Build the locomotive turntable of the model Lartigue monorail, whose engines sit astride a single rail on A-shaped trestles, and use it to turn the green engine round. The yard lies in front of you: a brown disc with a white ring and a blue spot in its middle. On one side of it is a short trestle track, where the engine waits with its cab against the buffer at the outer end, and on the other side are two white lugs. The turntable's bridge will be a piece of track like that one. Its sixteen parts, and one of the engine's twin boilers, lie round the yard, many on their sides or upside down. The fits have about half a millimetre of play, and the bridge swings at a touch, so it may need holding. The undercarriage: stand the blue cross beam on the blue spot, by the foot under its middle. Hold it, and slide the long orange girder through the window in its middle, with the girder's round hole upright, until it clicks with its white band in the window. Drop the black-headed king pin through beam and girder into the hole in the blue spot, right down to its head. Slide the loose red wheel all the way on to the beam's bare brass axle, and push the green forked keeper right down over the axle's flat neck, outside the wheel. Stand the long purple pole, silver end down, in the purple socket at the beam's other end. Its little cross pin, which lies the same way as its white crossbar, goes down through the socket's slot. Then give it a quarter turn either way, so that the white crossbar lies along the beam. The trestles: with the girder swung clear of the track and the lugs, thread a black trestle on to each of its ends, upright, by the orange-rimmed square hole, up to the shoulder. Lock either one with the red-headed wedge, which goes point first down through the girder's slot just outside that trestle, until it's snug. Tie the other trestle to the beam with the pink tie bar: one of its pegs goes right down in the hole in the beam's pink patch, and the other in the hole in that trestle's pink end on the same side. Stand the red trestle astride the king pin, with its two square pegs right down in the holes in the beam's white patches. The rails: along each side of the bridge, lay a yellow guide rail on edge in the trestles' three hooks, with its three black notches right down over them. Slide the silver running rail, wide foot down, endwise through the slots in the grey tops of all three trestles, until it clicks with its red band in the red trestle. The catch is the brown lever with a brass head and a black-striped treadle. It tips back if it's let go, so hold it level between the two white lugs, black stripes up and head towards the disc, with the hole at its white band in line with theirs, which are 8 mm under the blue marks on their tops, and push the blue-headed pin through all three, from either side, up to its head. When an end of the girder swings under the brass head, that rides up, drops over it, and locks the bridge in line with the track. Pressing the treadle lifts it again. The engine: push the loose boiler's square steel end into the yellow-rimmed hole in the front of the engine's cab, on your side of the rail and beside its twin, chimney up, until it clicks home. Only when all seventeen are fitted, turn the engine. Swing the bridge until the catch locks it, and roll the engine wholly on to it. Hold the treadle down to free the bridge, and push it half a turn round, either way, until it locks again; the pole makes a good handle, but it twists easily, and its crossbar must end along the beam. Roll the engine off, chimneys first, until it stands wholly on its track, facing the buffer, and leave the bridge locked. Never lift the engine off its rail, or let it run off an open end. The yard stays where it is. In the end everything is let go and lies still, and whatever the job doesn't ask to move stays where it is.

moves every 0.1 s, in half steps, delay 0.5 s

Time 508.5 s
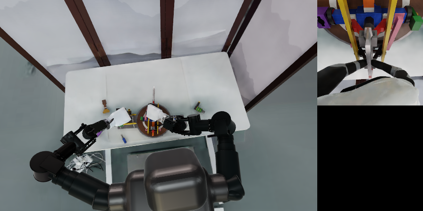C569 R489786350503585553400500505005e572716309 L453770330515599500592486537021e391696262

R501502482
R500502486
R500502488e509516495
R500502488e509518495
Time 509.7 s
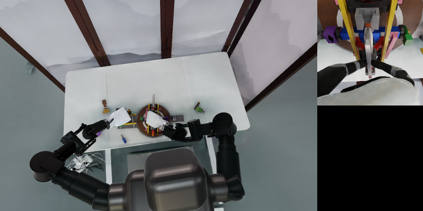C569 R489786341503585553400500505005e574719308 L453770330515599500592486537021e391696262

R500502490
R500502490e507514495
R499502492e507516495
R502504490
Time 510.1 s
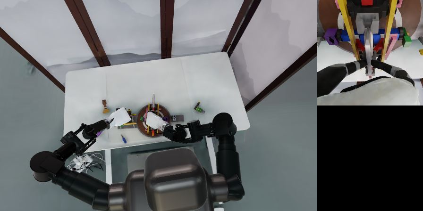C569 R489786340503585553400500505005e574719308 L453770330515599500592486537021e391696262

R500502490
R499502492
R499502492
R499502492
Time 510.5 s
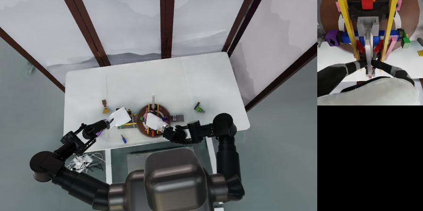C569 R489786339503585553400500505005e575720308 L453770330515599500592486537021e391696262

R499502494
hold
hold
hold
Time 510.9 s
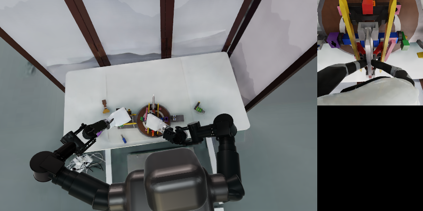C569 R489786337503585553400500505005e575721307 L453770330515599500592486537021e391696262

R499500492
R498500486
R499502484
R498502486
R498502489
R500502490
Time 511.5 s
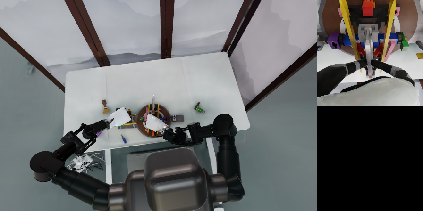C569 R489786336503585553400500505005e575721307 L453770330515599500592486537021e391696262

R500500490e505516495
R500500490e507518493
R500502490
R500502490
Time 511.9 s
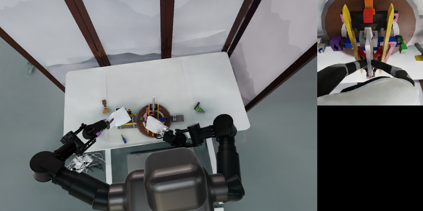C569 R489786334503585552400500505005e575722307 L453770330515599500592486537021e391696262

R499502492
R499500492
R500500490
R500502490
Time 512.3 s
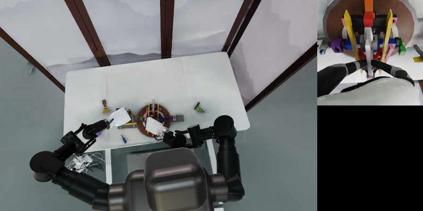C569 R489786332503585552400500505005e576724306 L453770330515599500592486537021e391696262

R498502489
R499502494
R499502494
R499502492e503514494
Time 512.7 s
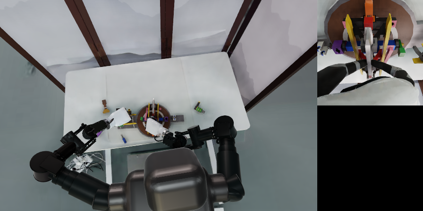C569 R489786331503585552400500505005e576725306 L453770330515599500592486537021e391696262

R500502490e503514494
R499502492
hold
hold
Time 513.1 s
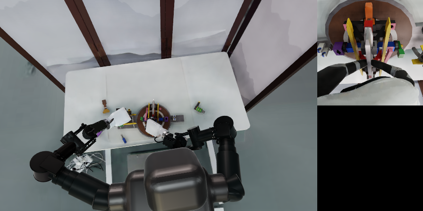C569 R489786329503585552400500505005e576726306 L453770330515599500592486537021e391696262

hold
R500500502 L496498499496484497500
R499500506 L492494499493470495500
R501500506500500500514 L487490496491466494507
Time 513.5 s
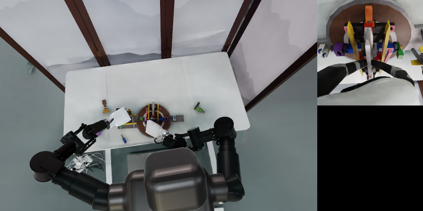C569 R488786328503585553400500505005e577727305 L453770330515599500592486537021e391696262

R501500504500500500508 L480490497489466494507
R502498498500500500514 L476490498491466494505
R503496496502500500515 L472492499492466497500
R504498499502500500508 L482496497494480497500
R504494501 L482498497496482497500
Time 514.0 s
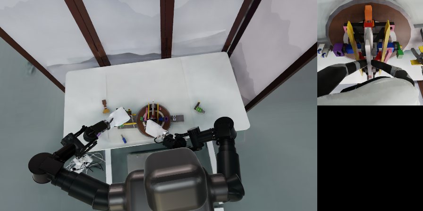C569 R488786329502585552400500505005e577727305 L452769330517598499585486551021e390696260

R504486501 L476498498494476497500
R502484502 L478500498492478497500
R501480504 L476502498494478497500
R502476502 L474504498494476497500
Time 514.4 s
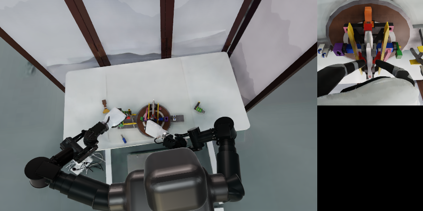C569 R488786328502585553400500504016e577727305 L448768329521598496570487570024e389694256

R502474502 L474506496492478497500
R511478508500504500500 L476506496494480497500
R520480515500506500500e521500495 L478506498496482497500
R525482520502506498500e525502494 L480508497494482497500
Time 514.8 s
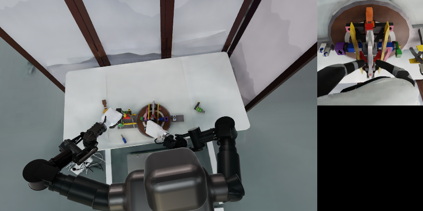C569 R489784327502585552400500504017e577726305 L443767329524597496558489581024e389694254

R528492515500508498500 L480508497494482497500
R516494511 L488504498496490497500
R507498505 L484506497496488497500
R504500503 L476512498494482497500
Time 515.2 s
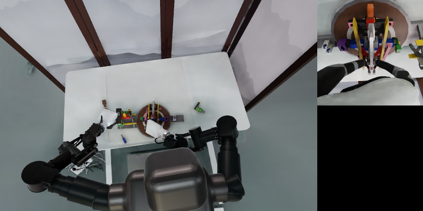C569 R489779327502585552400499505017e579724306 L438768329527596496544491589024e388694253

L472514497494478497500
L480510499496484499500
L482512497496486499500
L478516496494482497500
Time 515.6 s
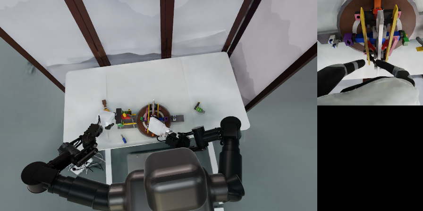C569 R493777330505585552400500509017e582724305 L435769329529596496534493594024e388694252

L474518496492480497500
L478514498494484497500
L480514499496484497500
L478518498494480497500
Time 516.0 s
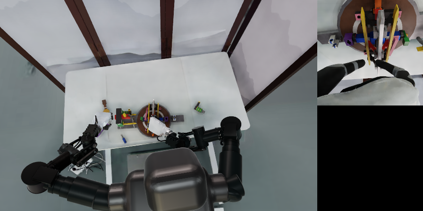C569 R493778330505585552400500509017e582724305 L430771329531595497521496598025e388694252

L476522496494480497500
L480518497494484499500
L480520497494484499500
L480520499494482497500
